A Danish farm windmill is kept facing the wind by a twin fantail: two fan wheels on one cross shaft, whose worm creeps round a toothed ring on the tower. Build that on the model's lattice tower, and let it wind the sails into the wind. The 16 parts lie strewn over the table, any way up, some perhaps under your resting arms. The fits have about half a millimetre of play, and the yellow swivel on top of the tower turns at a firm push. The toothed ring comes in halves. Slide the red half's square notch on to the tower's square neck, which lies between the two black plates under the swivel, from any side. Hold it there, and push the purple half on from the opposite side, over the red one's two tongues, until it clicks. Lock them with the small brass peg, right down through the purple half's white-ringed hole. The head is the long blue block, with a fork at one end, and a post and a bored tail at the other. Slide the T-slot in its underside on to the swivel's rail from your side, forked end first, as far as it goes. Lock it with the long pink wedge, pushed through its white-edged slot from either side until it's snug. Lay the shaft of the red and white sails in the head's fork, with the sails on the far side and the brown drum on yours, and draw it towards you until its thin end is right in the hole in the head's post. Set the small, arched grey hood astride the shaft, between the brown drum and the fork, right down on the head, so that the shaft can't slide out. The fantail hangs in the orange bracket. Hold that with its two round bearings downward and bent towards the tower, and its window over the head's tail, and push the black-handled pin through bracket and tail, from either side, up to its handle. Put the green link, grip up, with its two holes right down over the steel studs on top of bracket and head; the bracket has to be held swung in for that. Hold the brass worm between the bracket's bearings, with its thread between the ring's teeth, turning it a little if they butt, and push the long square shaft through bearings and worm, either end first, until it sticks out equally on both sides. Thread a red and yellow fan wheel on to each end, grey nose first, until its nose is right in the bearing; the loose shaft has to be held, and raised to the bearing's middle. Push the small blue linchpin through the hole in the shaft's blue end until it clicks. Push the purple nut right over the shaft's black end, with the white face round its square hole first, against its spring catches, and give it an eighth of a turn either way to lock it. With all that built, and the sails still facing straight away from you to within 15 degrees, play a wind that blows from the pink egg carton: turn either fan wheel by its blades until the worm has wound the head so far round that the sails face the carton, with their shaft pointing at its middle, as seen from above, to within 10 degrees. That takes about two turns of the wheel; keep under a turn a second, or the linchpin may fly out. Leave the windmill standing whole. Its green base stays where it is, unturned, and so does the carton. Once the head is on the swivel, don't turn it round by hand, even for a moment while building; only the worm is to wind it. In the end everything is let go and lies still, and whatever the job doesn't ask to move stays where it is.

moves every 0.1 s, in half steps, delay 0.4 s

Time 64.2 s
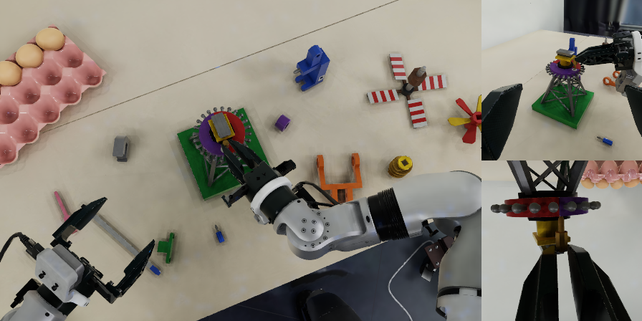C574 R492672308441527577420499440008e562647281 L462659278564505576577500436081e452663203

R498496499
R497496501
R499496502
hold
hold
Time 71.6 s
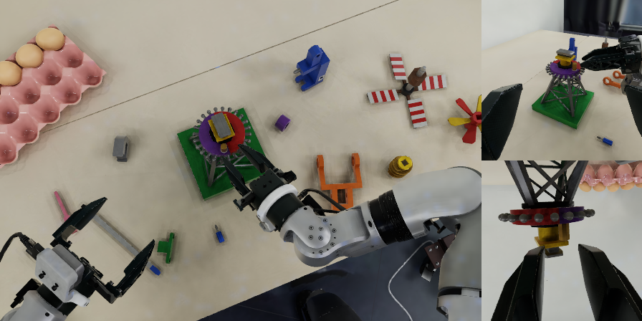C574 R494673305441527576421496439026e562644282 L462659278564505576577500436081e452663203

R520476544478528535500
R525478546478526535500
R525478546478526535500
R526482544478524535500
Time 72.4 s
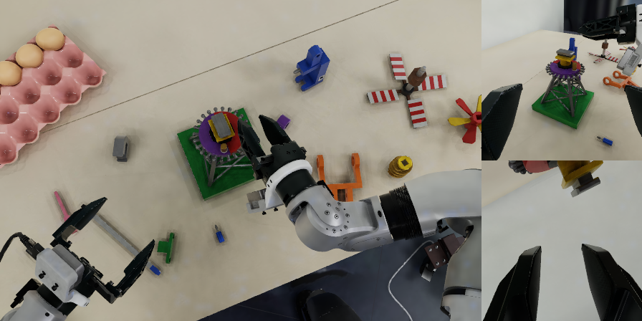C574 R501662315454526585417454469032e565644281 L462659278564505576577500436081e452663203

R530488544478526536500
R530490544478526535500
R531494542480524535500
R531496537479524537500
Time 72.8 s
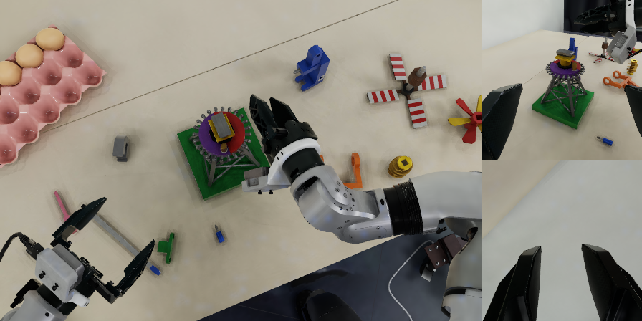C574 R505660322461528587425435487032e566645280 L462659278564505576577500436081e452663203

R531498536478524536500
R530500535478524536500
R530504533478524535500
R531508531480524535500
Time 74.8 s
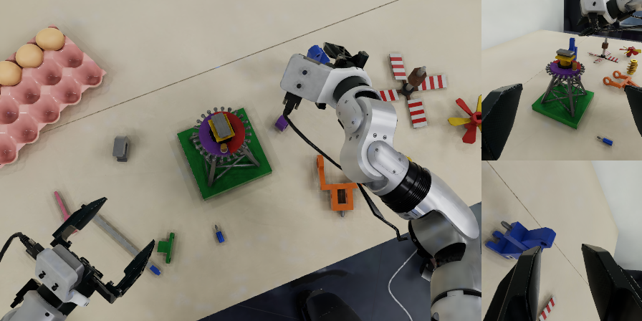C574 R528671343477557579534429561032e563659276 L462659278564505576577500436081e452663203

R520530503477520532500
R517530500477520532500
R511528498476520534500
R508526495476520534500
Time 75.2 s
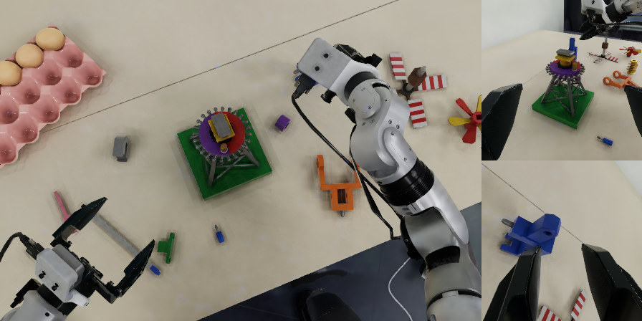C574 R532676345474562574556447564032e561661276 L462659278564505576577500436081e452663203

R504526491477520532500
R500524489477518532500
R497522490480516529500
R496516494486510520500
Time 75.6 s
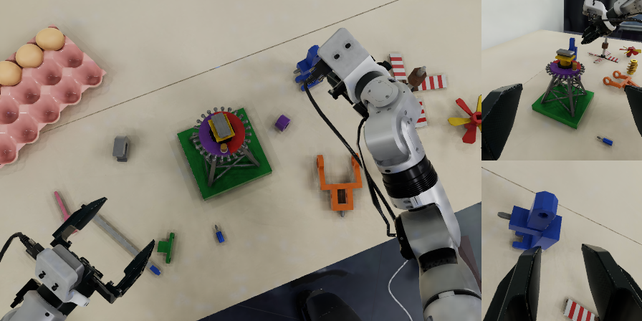C574 R535681345471567568573469561032e559662275 L462659278564505576577500436081e452663203

R491512501491506512500
R492510505496502505500
R489510506499500504500
R488510508499498504500
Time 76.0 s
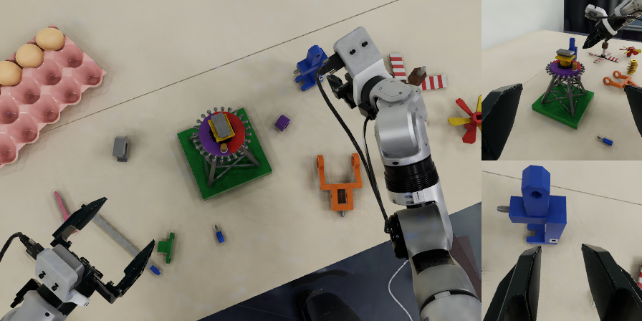C574 R536686343466570563584492554032e557662275 L462659278564505576577500436081e452663203

R486508510499498504500
R486506508
R488500504
R490496503
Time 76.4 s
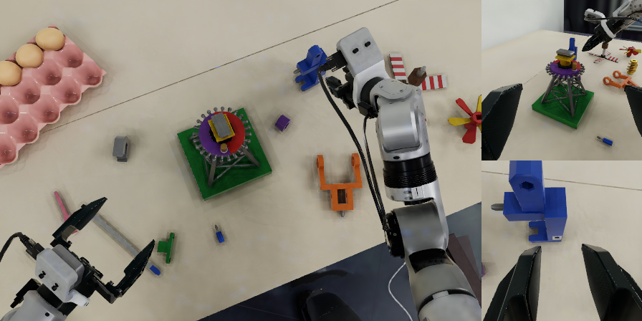C574 R536689344465571561586500550032e555662275 L462659278564505576577500436081e452663203

R490492503
R491492501
R489494500
R491494501
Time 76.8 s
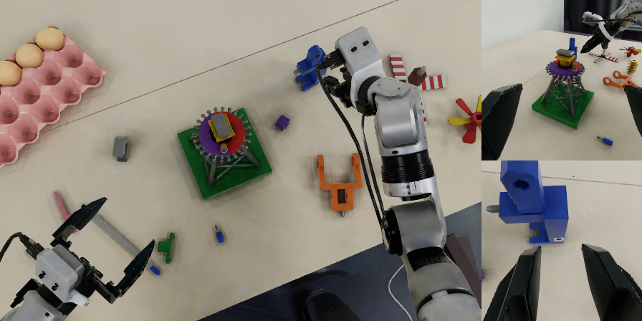C574 R536691344464572560587502550032e555661276 L462659278564505576577500436081e452663203

R496496500
hold
hold
hold
hold
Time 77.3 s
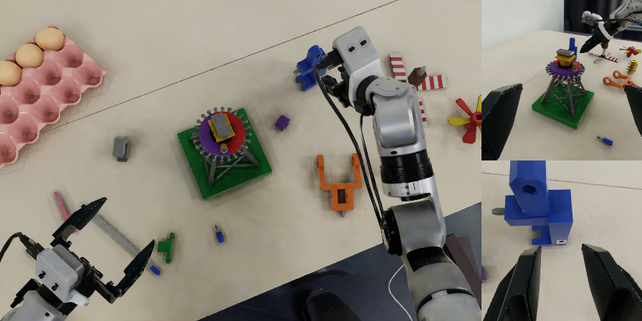C574 R535690344464571560586501551032e554661276 L462659278564505576577500436081e452663203

hold
R496510509502502501500
R492518514
R492522516
R494520510
R495518509
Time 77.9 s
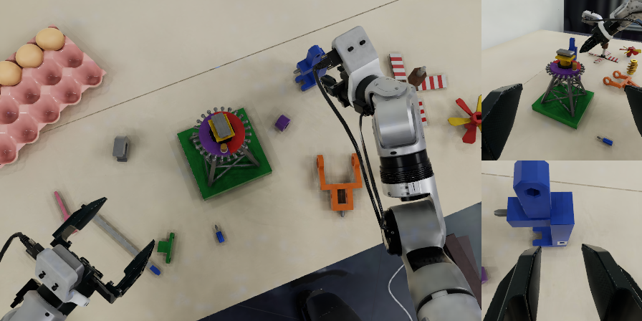C574 R534690345464571561586500551032e554661276 L462659278564505576577500436081e452663203

R493516508
R493516508
R493516506
R494514504
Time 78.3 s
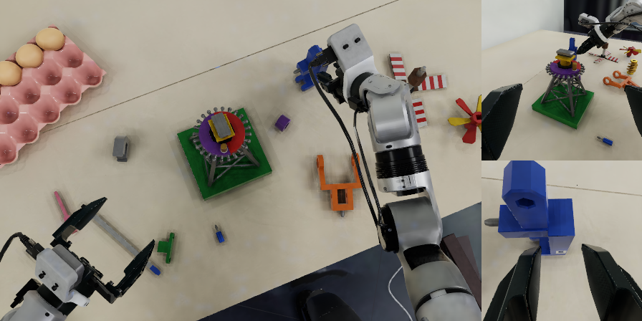C574 R533692347464570562586499551032e553660277 L462659278564505576577500436081e452663203

R495510502
R495506502
R495506502
R496504500
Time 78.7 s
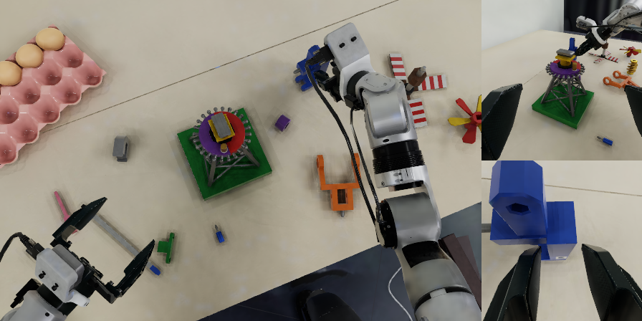C574 R532694349464570562586500551032e552658278 L462659278564505576577500436081e452663203

R498504499
R498502499499500502469
R498502499499500502469
R498502499497500501483
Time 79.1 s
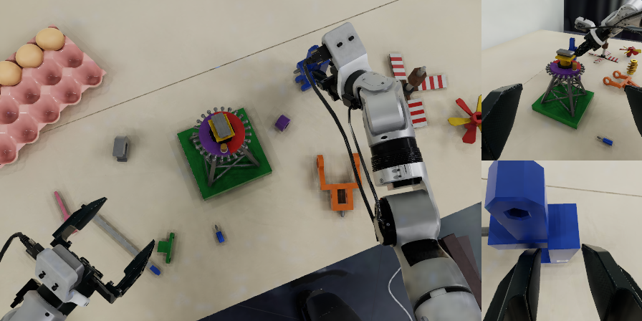C574 R532695349464570561586500551032e551657278 L462659278564505576577500436081e452663203

R499502497497500501484
R499504497498500499484
hold
hold
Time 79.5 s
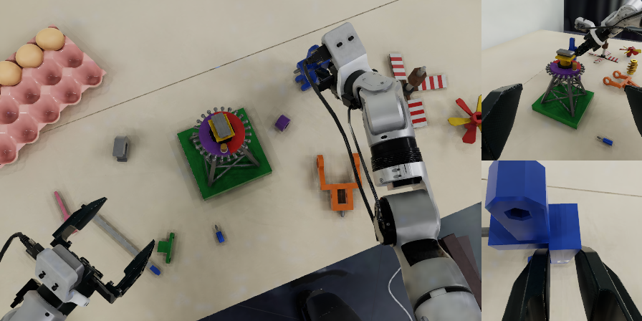C574 R532695350464570562586500551018e551657278 L462659278564505576577500436081e452663203

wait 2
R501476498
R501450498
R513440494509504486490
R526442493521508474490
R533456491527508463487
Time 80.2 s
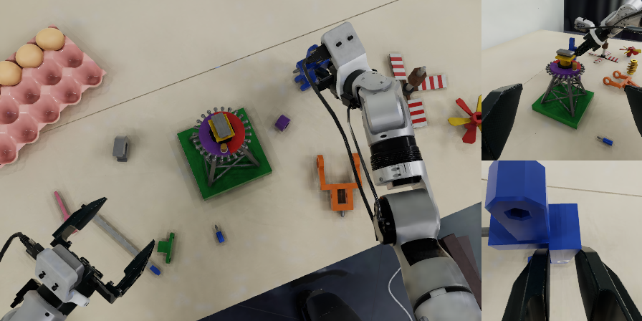C574 R531695349464571561586501550018e551657278 L462659278564505576577500436081e452663203

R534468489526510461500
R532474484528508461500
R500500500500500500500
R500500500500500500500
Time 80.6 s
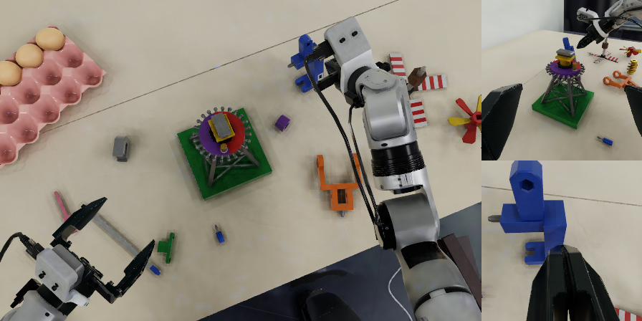C574 R533687348471570565587491548000e552659277 L462659278564505576577500436081e452663203

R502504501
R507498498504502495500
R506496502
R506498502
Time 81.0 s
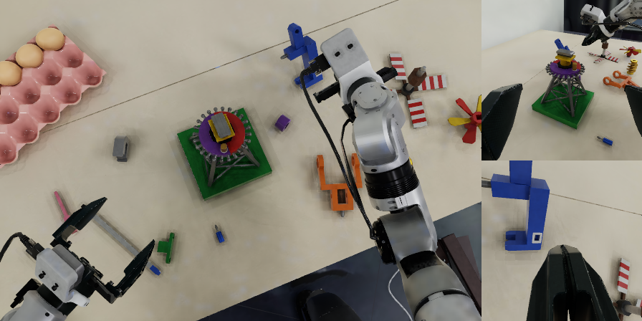C574 R536685346482567572586475545000e552664274 L462659278564505576577500436081e452663203

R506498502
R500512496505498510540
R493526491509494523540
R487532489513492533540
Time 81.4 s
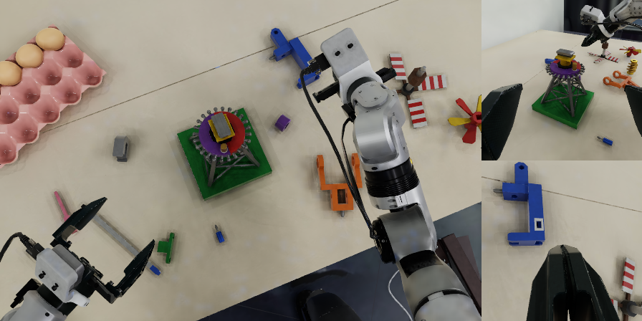C574 R536686345481568571586476545000e552664274 L462659278564505576577500436081e452663203

R484526492514490537526
R483520494514492535513
R484516496512492530500
R484514496512494526500
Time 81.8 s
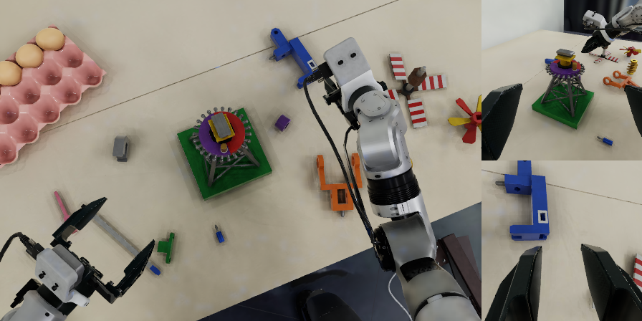C574 R536691343474564572587483547044e553668270 L462659278564505576577500436081e452663203

R492508499506496517500
R492508503503498510500
R492508510
R491510512
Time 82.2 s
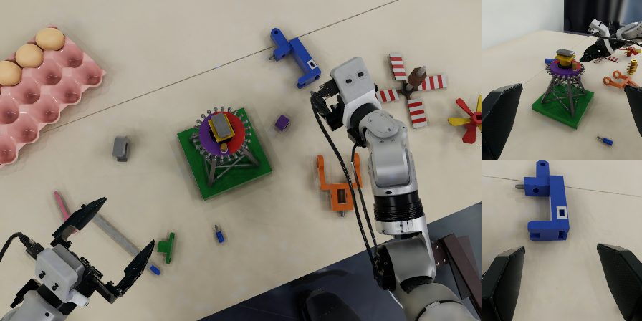C574 R534695342462555575587494549057e554673265 L462659278564505576577500436081e452663203

R489508513
R491510512500498504500
R492506510
R495502507
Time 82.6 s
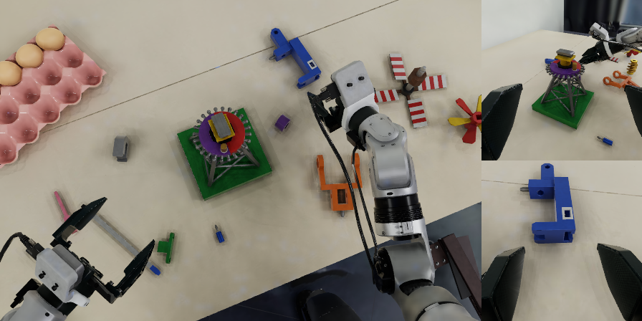C574 R532697343459551575587497550057e554674264 L462659278564505576577500436081e452663203

R499498504
hold
R499496502
hold
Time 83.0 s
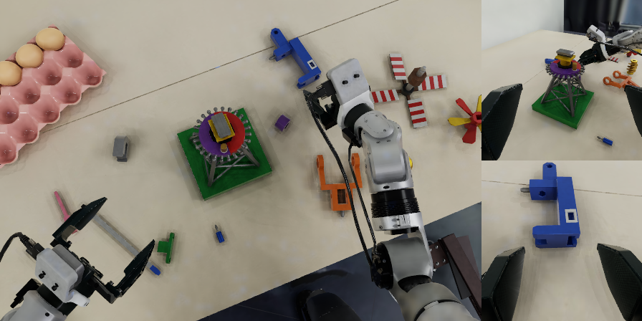C574 R531699344457551575586498551057e554673266 L462659278564505576577500436081e452663203

hold
hold
hold
hold
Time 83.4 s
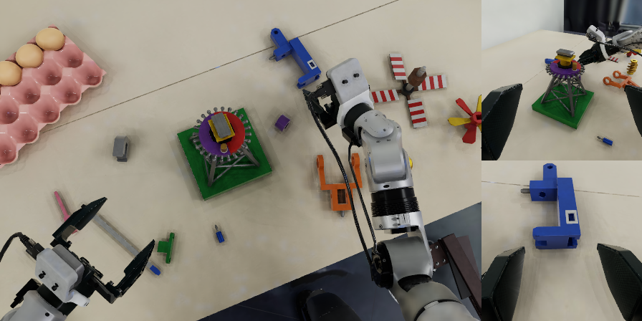C574 R531699345457551575586498551057e554673266 L462659278564505576577500436081e452663203

R494508510
R487512517
R485516518499500502500
R489516511
R492514510
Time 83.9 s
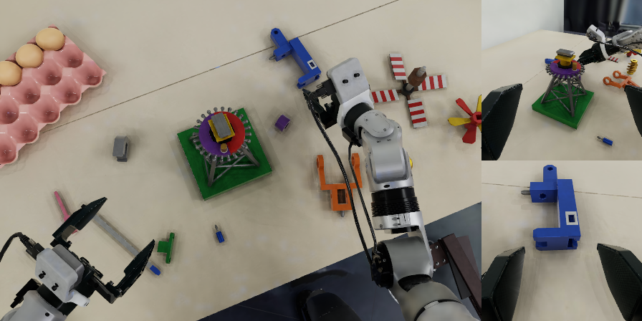C574 R530699345457550575586498551057e553672267 L462659278564505576577500436081e452663203

R494510510
R493510512
R494510510
R495508507
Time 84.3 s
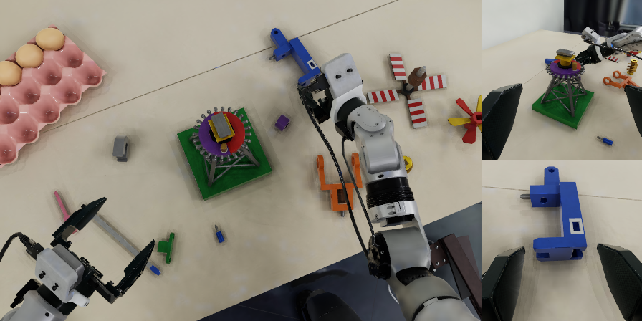C574 R528701348457550575586499551057e552669269 L462659278564505576577500436081e452663203

R497506503
R497502503
R496502505
R497500503
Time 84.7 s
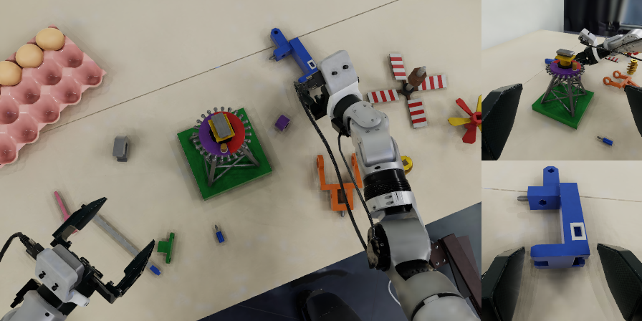C574 R527702350457550575586499550057e551667271 L462659278564505576577500436081e452663203

hold
R497498501500498500460
R497498501500498500460
R497498501499498502460
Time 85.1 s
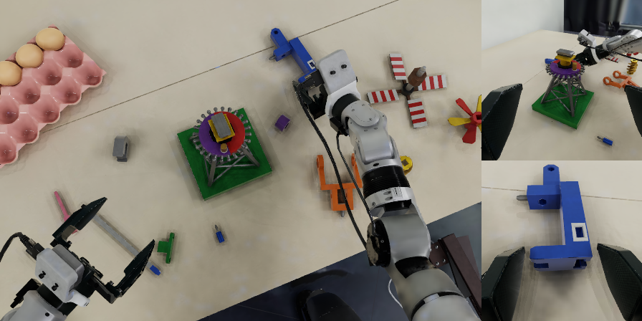C574 R527703350457550575586499550057e551666273 L462659278564505576577500436081e452663203

R498498499500500500460
R498500499500500500460
hold
hold
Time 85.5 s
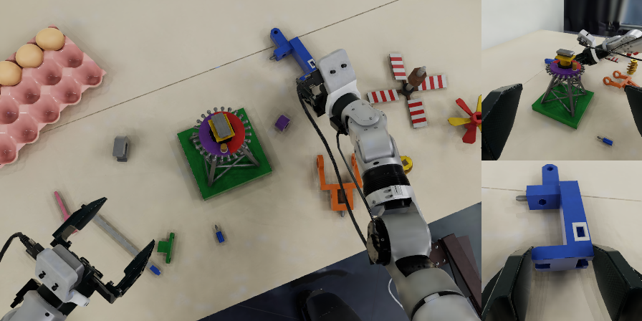C574 R527703351457550575586499550043e551665273 L462659278564505576577500436081e452663203

hold
hold
hold
R501492498
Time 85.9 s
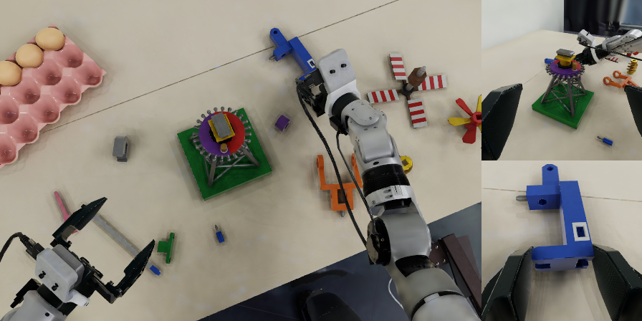C574 R527703351456550575586500551043e551666273 L462659278564505576577500436081e452663203

R502486494
R510478480
R511476470
R509476476
R505476481
R506484479
R507490477
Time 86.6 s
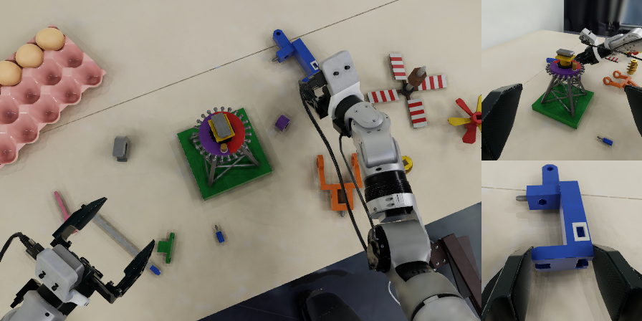C574 R528702348457551575587500550043e552669270 L462659278564505576577500436081e452663203

R507490481
R506490485
R506492485
R506494483
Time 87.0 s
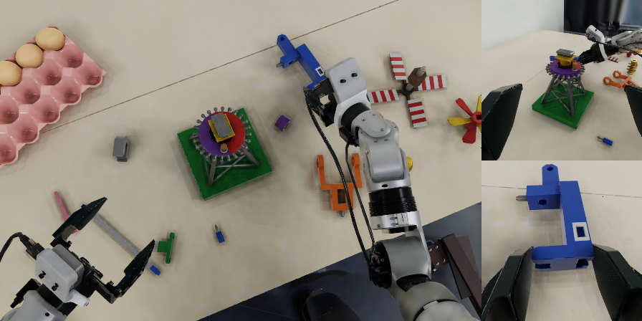C574 R530699344457550575587500550043e553673266 L462659278564505576577500436081e452663203

R506496485
R504498491
R502502494
R501504496
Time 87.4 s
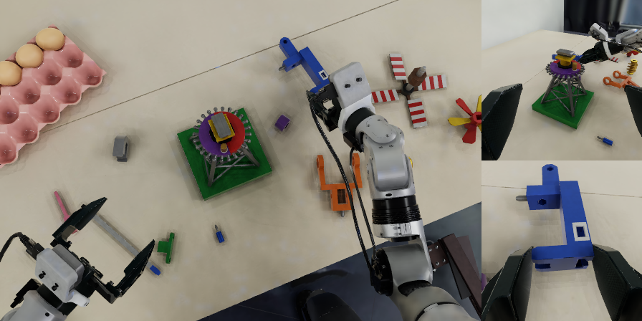C574 R531697342456549575587500550043e554675263 L462659278564505576577500436081e452663203

R501504496
R503504497
R501504496
R501504498
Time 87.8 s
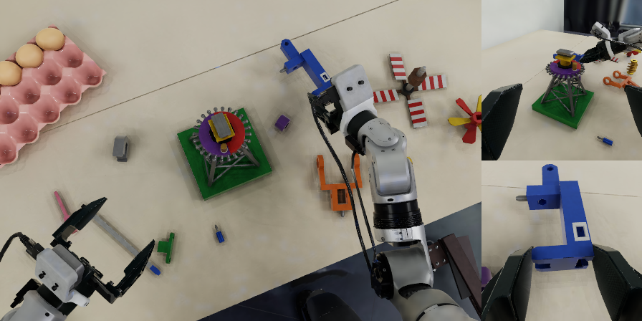C574 R531696341456549575586500550043e554675262 L462659278564505576577500436081e452663203

hold
hold
hold
R500480478500494500490
R497458456499486497490
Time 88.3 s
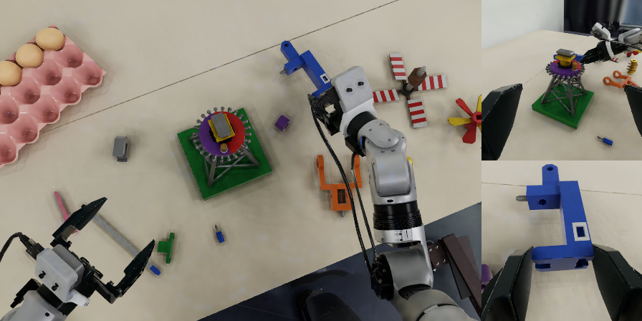C574 R531696340456550575586500550043e555676262 L462659278564505576577500436081e452663203

R497442447501482498490
R494438444501478498490 L489504500501494509500
R491442439501476498490 L478508500500490517500
R490442436499476497490 L471510502501486526500
R493460457498484499490 L478504500501490520500
R490464453498480499490 L478506500503488520500
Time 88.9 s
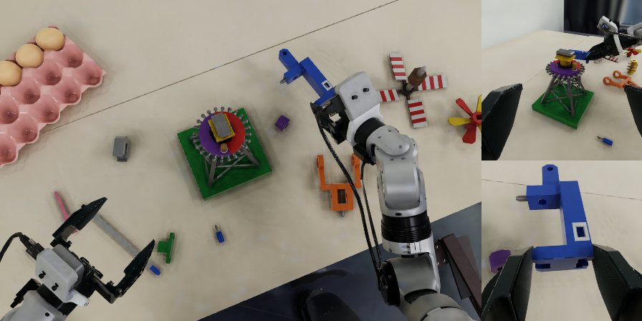C574 R531690333451550571582499557043e558677260 L462659278564506577577500436081e452663202

R487462446496474499490 L472506500503486525500
R488458442498472499490 L471506502503486527500
R483460438496470499490 L471502502506486530500
R479456436498466499490 L473500503509486533500
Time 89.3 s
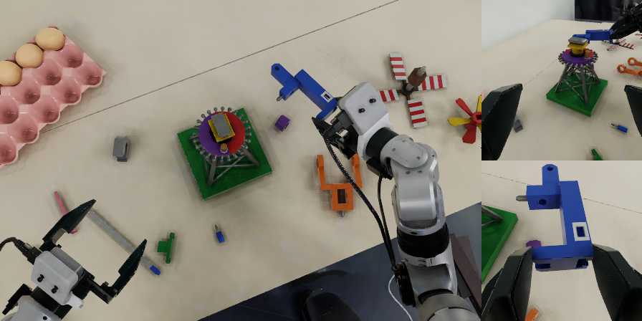C574 R529680324443551564573497568043e563675261 L459661278558513581580508441081e452662201

R485466449498474499490 L480498501509488527500
R481468448496472499490 L484492502514490531500
R479464443496466499490 L486488503517490534500
R488474459496474499490 L490490503514492525500
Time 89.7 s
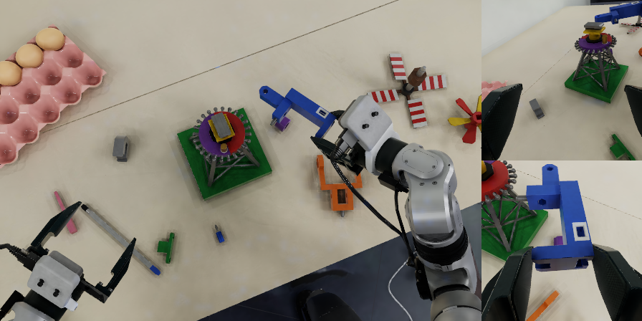C574 R526673314433553553560496580043e568672263 L454663278548520585583522448081e452662199

R485476456496474499490 L495486502518494526461
R481472450496468499490 L497482503521494529461
R475466441497462497490 L500478504526494538475
R473468441495460496490e521450523 L503476503528494539494
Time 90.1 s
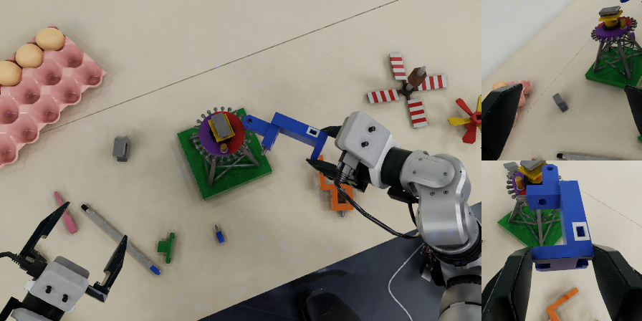C574 R522666304425554538542495591043e572667266 L451662279539521590580540455081e453662198

R471474442493460495490e517450524 L506476502528498539500
R470476439493458497490 L510476502529500537500
R468480449494460500490 L515480501531504537500
R468484456494460498490 L518484503530506535500
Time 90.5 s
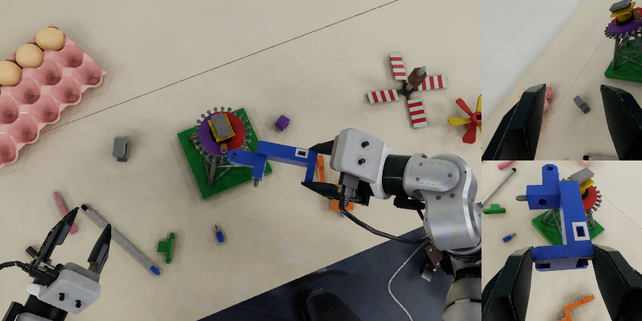C574 R518662295420556521521493598043e574662269 L451660279532516593572559465043e454663196

R468490460494460498490 L527494502528510534500
R467494464494460498490 L533498502528514532500
R463506473494460498490e491476514 L542508501527522530500
R460514482494460498490e486480514 L547514501525526529500
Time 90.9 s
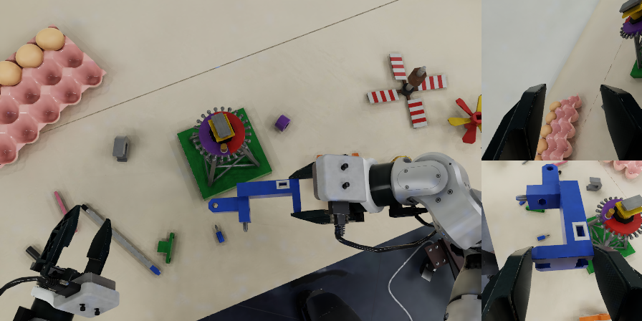C574 R512658283420559495490494599043e575655274 L453655280530505595554581479043e456666197

R455532494494458498490 L553522497522532526500
R449544504496460499490 L557528496519534522500
R467532513500478500490 L560532493518538520500
R485512516501492503490 L562536489516538519500
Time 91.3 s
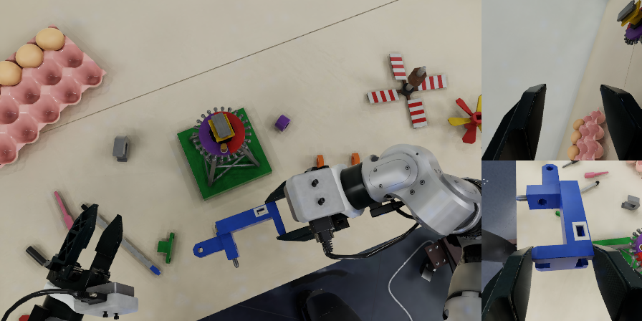C574 R506658277425562476467496594043e572651277 L458655280538496593538592488043e457668199

R497494514 L561538480517540517500
R497490514500504504490 L559538473518540515500
R498488512500506504490 L550534464515536510500
R497488514500506504490 L537528459512530507500
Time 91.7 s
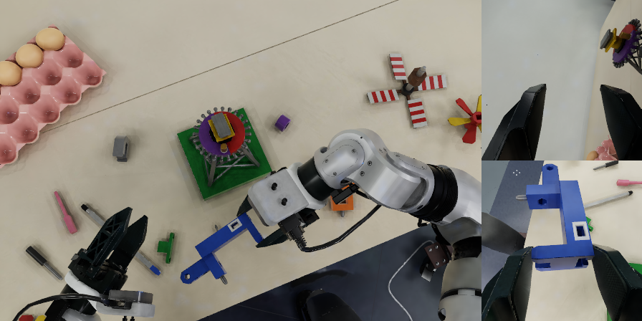C574 R500666275434563458446500584043e567651278 L468659280559491581520598496043e458671206

R498488512500504504490 L527522463509524504500
R499492508 L522516470510518502500
R499494504 L517514479506514502500
L520510486504512501500
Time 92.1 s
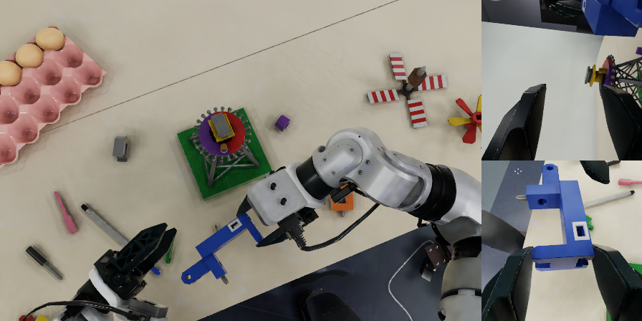C574 R499666276434562458446500584043e567651278 L476664275573490567512599501043e459672210

L522506493502510501500
L523504496503508499500
L525502497503508497500
L525502497503508497500e495494492
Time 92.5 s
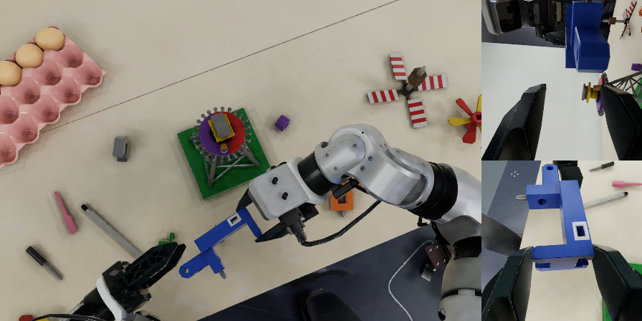C574 R499665277433561459447499585043e567651279 L478667271579487560511599506043e459672210

L521500495503506499500e489490489
L515504499
L511498500
L504498500
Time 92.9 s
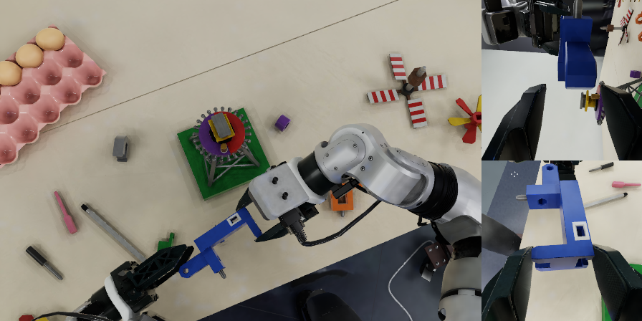C574 R499664277433561459447499585043e567651279 L481667270582487556511599507043e459672210

L504498500
hold
hold
hold
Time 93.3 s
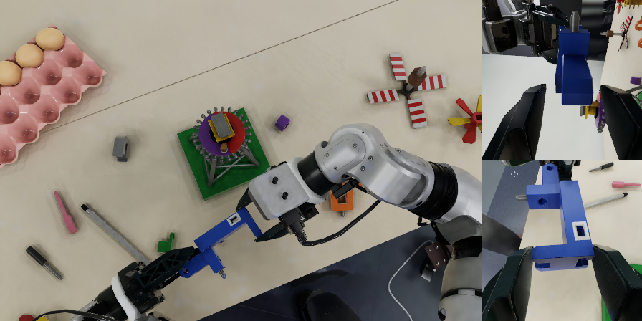C574 R499664277433561459447499585043e567651279 L483668270583487555511599508043e458671209

hold
hold
hold
hold
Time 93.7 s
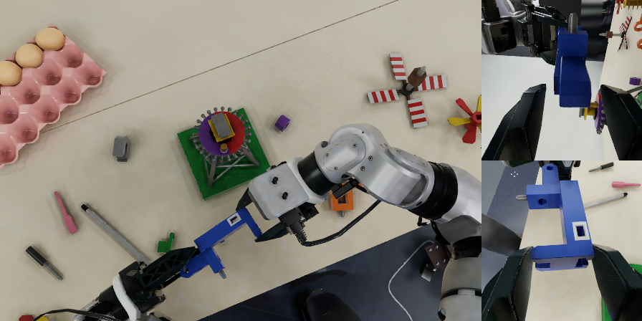C574 R499664277433561459447499585043e567651279 L484668270583487554511599507043e458671209

hold
L510498506
L518498513
L522498515
